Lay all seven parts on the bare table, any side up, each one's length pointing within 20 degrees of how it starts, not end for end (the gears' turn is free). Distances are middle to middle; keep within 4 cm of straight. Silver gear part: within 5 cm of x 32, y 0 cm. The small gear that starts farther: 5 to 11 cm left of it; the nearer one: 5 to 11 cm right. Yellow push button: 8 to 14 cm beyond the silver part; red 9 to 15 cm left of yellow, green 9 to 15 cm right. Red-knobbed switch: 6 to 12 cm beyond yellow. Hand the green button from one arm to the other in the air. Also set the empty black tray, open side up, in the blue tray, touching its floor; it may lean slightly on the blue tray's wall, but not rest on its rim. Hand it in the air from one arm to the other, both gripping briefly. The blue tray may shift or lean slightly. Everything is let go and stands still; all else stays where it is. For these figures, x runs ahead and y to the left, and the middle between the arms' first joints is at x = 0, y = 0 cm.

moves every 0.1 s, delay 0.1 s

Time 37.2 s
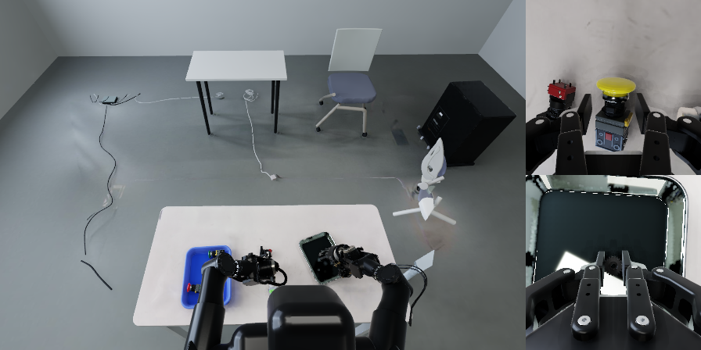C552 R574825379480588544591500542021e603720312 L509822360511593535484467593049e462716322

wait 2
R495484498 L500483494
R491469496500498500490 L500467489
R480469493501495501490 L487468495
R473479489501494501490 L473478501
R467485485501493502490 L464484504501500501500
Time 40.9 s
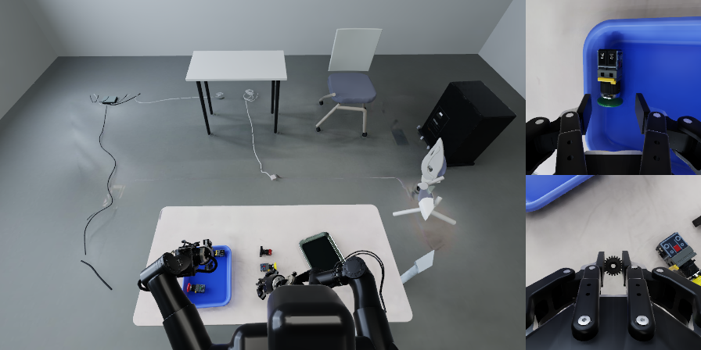C552 R492811336452583529551500586021e575723319 L439809369505592538488463592049e425697313

R496519497e498519496
R498521497499498500490e500521495
R497517496499498500490
R498512498
R498510497
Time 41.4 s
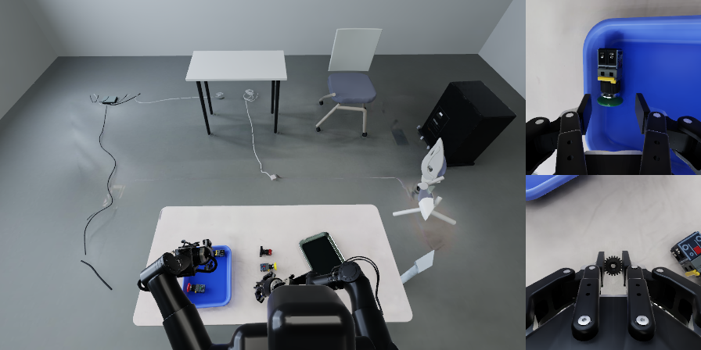C552 R491819335451582528548499588021e573729318 L438809369505592538488463592049e425697313

R499508499
R499508499e503512496
R499508499e504513495
R499508498
R500507499
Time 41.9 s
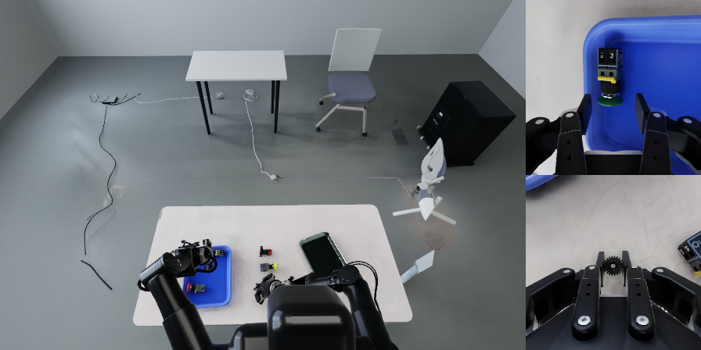C552 R491824335451582528548499588021e573733316 L438809369505592538488463592049e425697313

R499504498
R499501498
hold
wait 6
L499511504500499500500
L499519507
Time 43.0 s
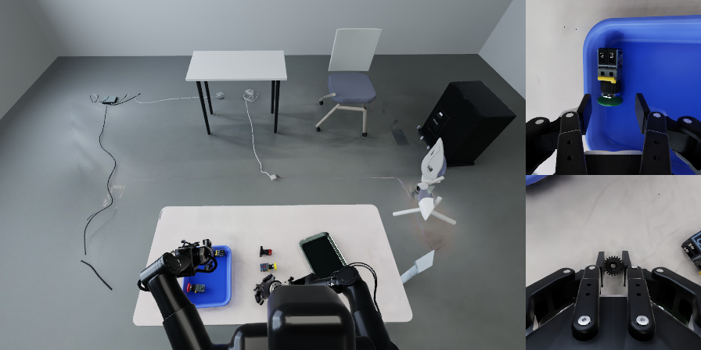C552 R490824335451582528548499588021e573734316 L437810370505592538487463592049e425698313

L502516505
L502513505499499500500
L501513506
L502513505
L502510503
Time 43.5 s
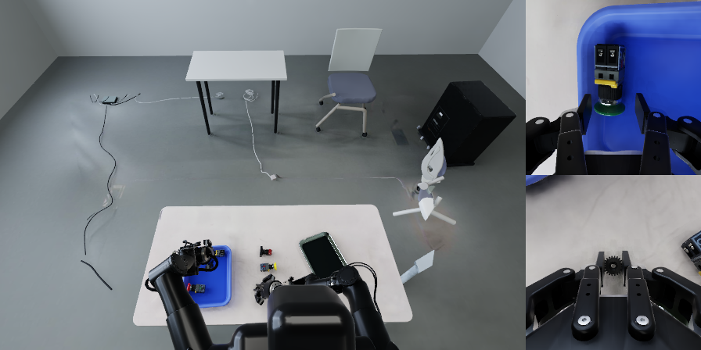C552 R490824335451582528548499588021e573734316 L437818373504593537487464592049e428705315

L503506502
L502505502
L502506503
L502507503
L503507503
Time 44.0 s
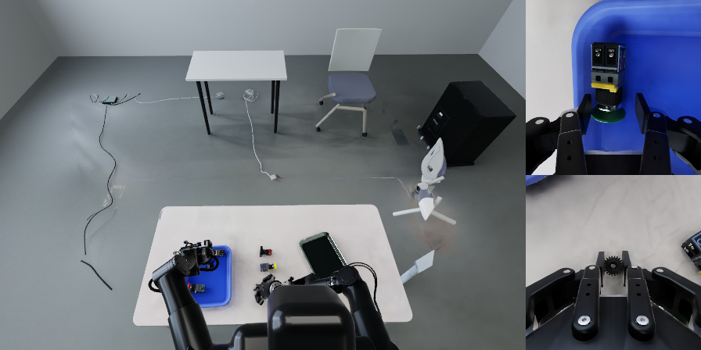C552 R490824335451582528548499588021e573734316 L437821374504593537487464592049e429709316

L503505502
L503503501
L502501501
L502500501
L503500501
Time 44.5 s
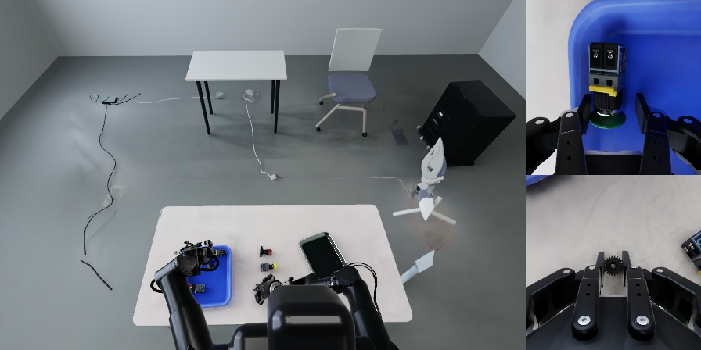C552 R490824335451582528548499588021e573734316 L437822374504593537487464592049e430711316

L503500500
L503500500
hold
hold
hold
R500500500500499501532 L500500500501500500460
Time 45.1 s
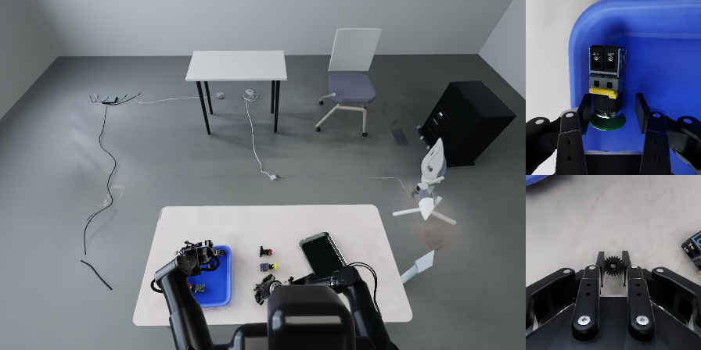C552 R490824335451582528548499588021e573734316 L437822374504593537486464592049e430711316

R500500500500499501532 L500500500501500500460
R502501501500500500526 L499500499500500500464
R501501501500500500507 L499500500500500500472
L499500500500500500472
L499500500500500500472
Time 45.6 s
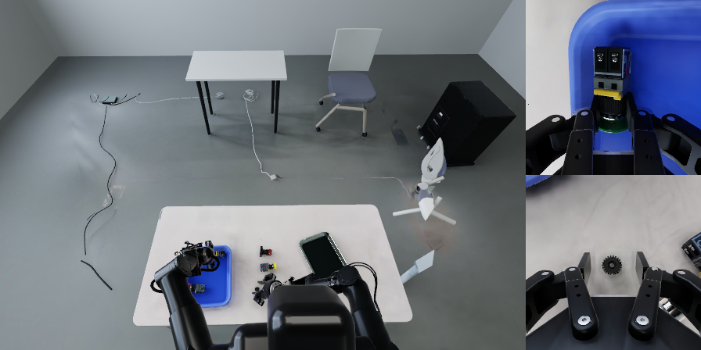C552 R490824335450582527548500588051e573734316 L438822374504593538486463592029e429709316

hold
R500487500 L501484494
R500473500 L502468488
R501465503500496499500 L519463487501502499490
R504465505501492497500 L536466486501504497490
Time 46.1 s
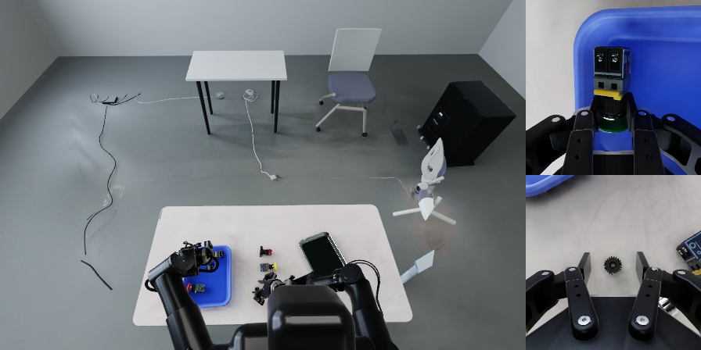C552 R491817334450583525545500589051e576729317 L440813370504593538487463592029e428703315

R508472510501493497500 L543479489500504497490
R510479511501494498500e511480503 L539488494500503497490
R513483511501494498500 L539494494500504497490e505501503
R508489507500497499500 L525497497e501502501
R509491509500497499500 L526498497500502498490
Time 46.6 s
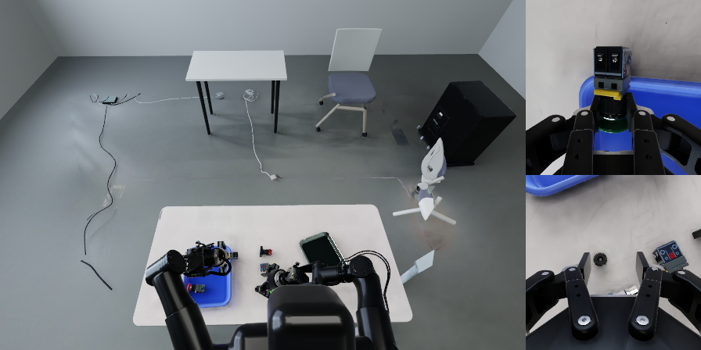C552 R496807339451585521536497593051e580719320 L458807367511592537491464593029e429696315

R512490509500495499500 L531498495500502499490
R517488514501495498500 L540497494500504498490
R512493509501497498500e502482501 L526498497500503498490
R512494510501497498500e500481501 L525498497500502498490
R514492510501495498500 L532497496500502498490
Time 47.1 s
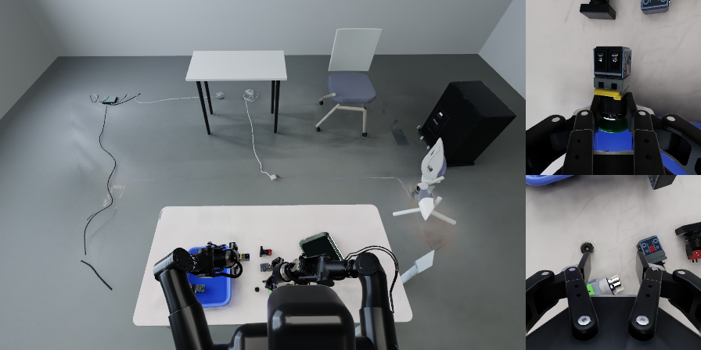C552 R502803342452586516528498596051e583712320 L471806365514592537493464593029e434697317

R517490516501495498500 L540497494500504498490
R510493510501497499500 L526498497500503499490e507505503
R510493511501497499500 L525498496500503498490e507505503
R513492510500495499500 L531498495500502498490
R518491515501495498500 L538497494500503498490
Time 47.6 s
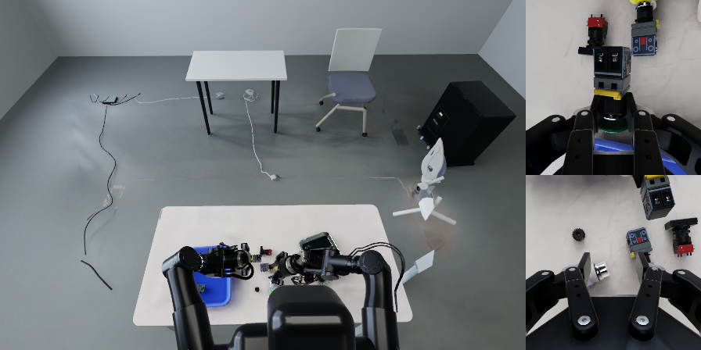C552 R509800347453587513519496598051e584706320 L486805363518591536496464593029e439699319

R511494510501497499500e500488499 L526498497500503498490
R513492511501496498500e499488499 L525498498500502498490
R518490513500493497500 L531497497500503498490
R516490515501495498500 L530497496500503498490
R516493517501497499500 L523498497
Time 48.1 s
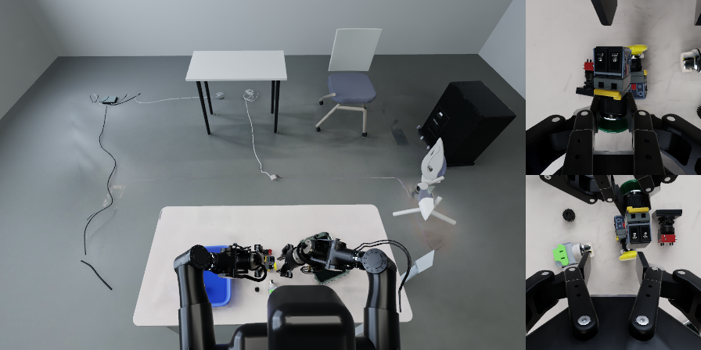C552 R517796353455589509510495599051e585701319 L501804361523591535499464593029e446700321

R517495519501496499500 L521498498501502499490
R514497516 L516498498
R499505508 L506499500
R490512502 L502499501
R488514500 Le505495500
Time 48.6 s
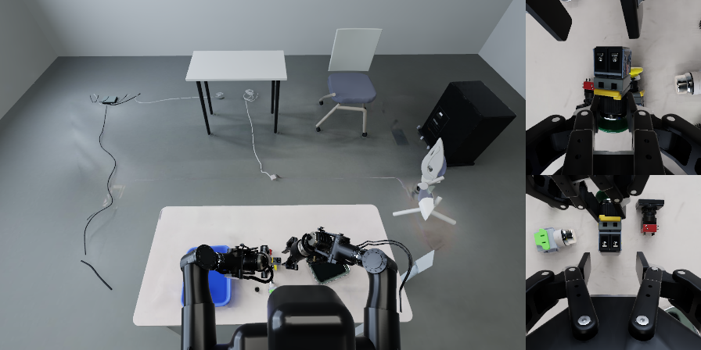C552 R520797358456589508507494600051e585702319 L506804360525590535500464593029e449701322

R490511500 Le506495500
R493506500
R494505500
R493505501
R493506500
